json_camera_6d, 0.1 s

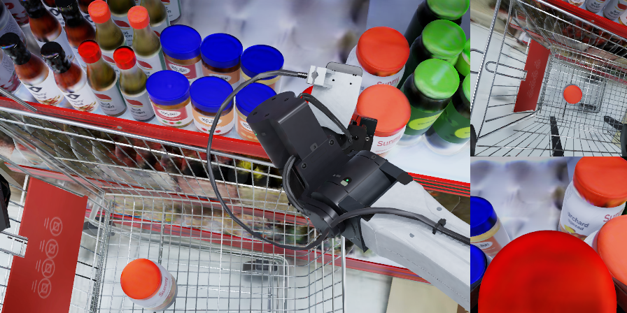R 119 -57 716, 19 -50 85, 98 19 -11, 80. L -286 43 535, -7 -6 100, 98 -19 6, 98. Camera 802, 0 -38 -92
{"right": {"position": [0.119, -0.057, 0.716], "rotation": [0.105, -0.847, -0.521, 0.976, 0.190, -0.112], "gripper": 0.080}, "left": {"position": [-0.286, 0.043, 0.535], "rotation": [-0.187, -0.980, -0.069, 0.980, -0.191, 0.056], "gripper": 0.098}}

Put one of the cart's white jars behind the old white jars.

{"right": {"position": [0.100, -0.116, 0.728], "rotation": [0.130, -0.815, -0.565, 0.987, 0.161, -0.005], "gripper": 0.055}, "left": {"position": [-0.286, 0.043, 0.535], "rotation": [-0.187, -0.980, -0.069, 0.980, -0.191, 0.056], "gripper": 0.098}}
